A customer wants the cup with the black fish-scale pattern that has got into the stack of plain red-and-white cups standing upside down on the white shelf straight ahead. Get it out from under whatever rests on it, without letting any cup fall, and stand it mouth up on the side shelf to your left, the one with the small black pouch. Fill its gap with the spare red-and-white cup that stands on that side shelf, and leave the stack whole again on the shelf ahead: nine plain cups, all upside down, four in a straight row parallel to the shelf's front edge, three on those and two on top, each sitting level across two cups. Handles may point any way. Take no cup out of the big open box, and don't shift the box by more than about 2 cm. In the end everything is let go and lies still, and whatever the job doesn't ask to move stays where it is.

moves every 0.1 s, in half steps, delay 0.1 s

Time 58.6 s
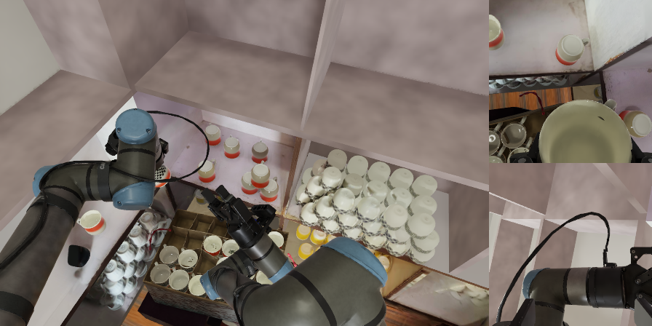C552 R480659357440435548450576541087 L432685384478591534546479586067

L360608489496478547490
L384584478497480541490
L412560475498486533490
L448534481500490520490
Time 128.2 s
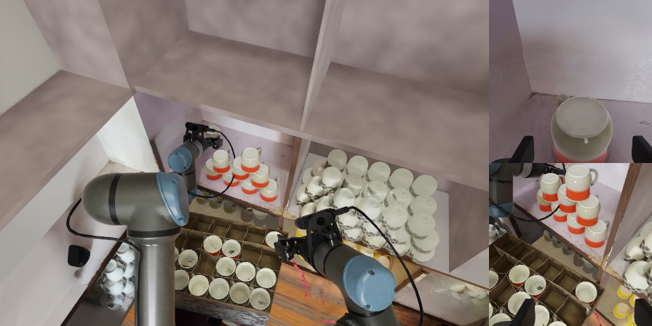C552 R535684338476571566594500534088 L467734473523548585597500474087

L510516523
L509516525
L509516525
L509516525
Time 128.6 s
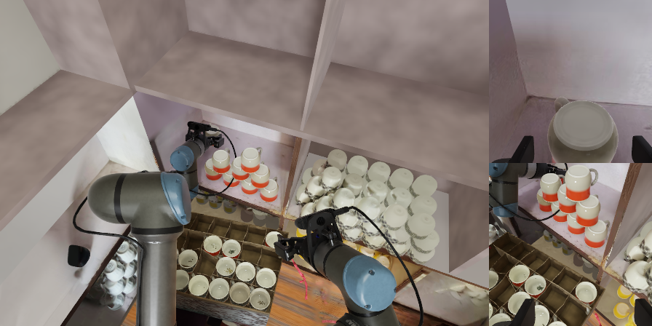C552 R535684338476571566594500534088 L468737477523547585596500473087

L508514519
L507512515
L504508509
L504506509
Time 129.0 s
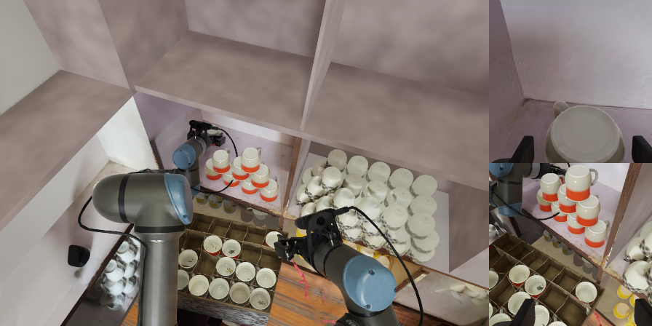C552 R535684338476571566594500534088 L469739481523547585596500473087

L503506506500500500460
L503504504500500500460
L502504500500500500460
L502500500500500500474
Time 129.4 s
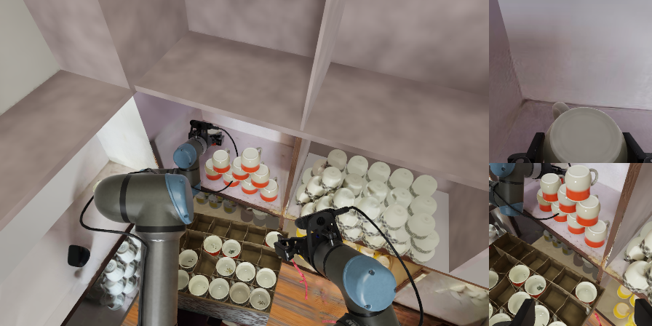C552 R535684338476571566594500534088 L469740482523547585596500473069

L502502500500500500476
L502500500500500500476
L504492497500502500476
L505486495
L512472490500508500490
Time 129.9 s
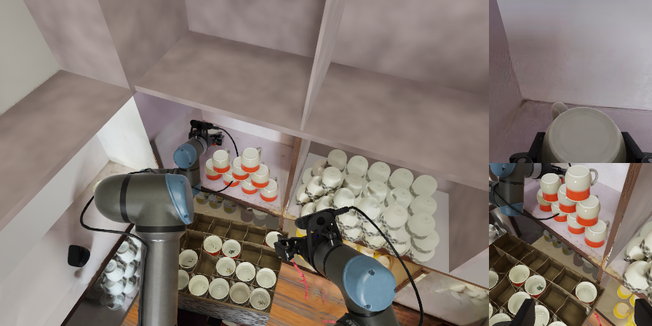C552 R535684338476571566594500534088 L470739481524547585596500473068

L514462487502510500490
L524444477504518499490
L530434472504522499490
L541416460504532499490
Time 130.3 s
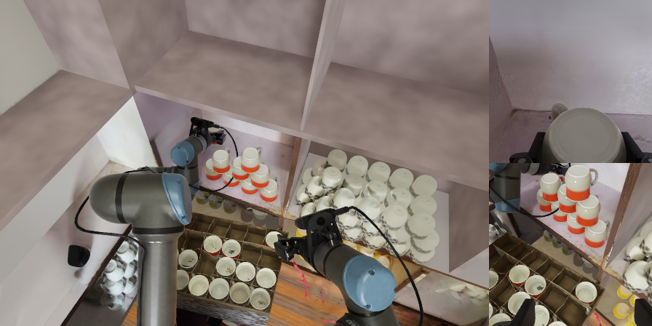C552 R535684338476571566594500534088 L473733478531546583594500465068

L549408455506536501490
L552400450506540501490
L554400450506540501490
L552402450506540499490
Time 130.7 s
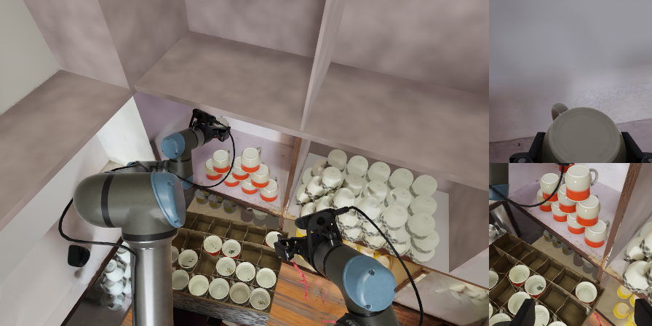C552 R535684338476571566594500534088 L483717470549544575583502445068

L553404448506538499490
L543420458506532499490
L534434465504526501490
L515466483504514501490
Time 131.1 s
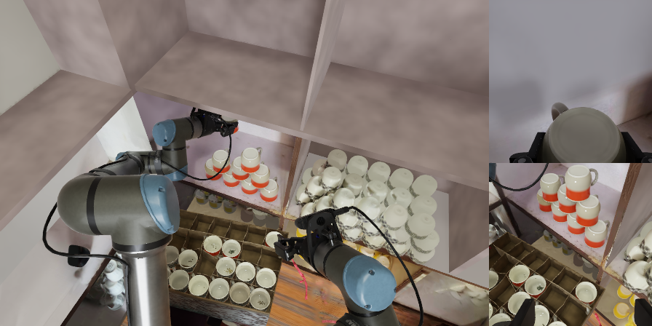C552 R535684338476571566594500534088 L492701461565541563569503427068

L507480493
L498494500
hold
hold
